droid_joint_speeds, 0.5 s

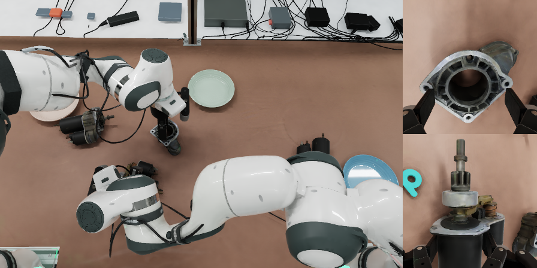R joints 65 58 19 -69 -52 116 32, 277 186 42, 49 -8 -87, 82 -29 49, 69. L joints -24 37 -18 -101 9 131 42, 475 101 60, -11 1 -99, -99 -3 11, 88. Camera -2 -4 951, 46 -3 -89, -1 -100 3

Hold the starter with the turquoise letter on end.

[0.00, 0.04, 0.00, 0.05, -0.01, -0.01, -0.01, 0.22, -0.01, 0.03, 0.01, 0.00, 0.01, 0.03, -0.01, 0.01]
